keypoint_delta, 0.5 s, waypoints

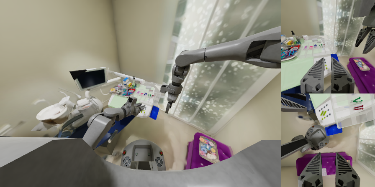R 232 496 452, 0 100 0, 60 0 80, 61. L 16 494 494, 52 47 71, 81 0 -59, 29. Base. Camera 586, 0 59 81, 100 0 0

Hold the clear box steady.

R500500500497500496502500504 L500500500504499498496499503 B523498518
